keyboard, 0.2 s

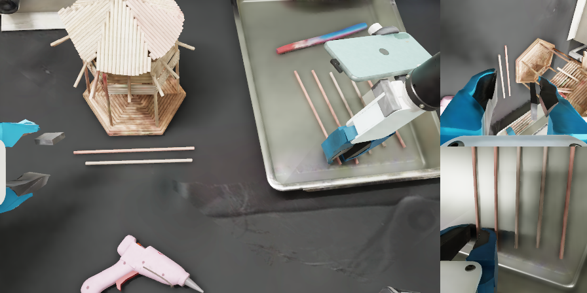R 263 682 313, -20 98 6, 93 17 34, 16. L -157 570 237, 29 79 54, -4 -55 83, 28. Camera 697, 10 90 42, 99 -11 0

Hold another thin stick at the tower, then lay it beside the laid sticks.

R> f5 L> x1
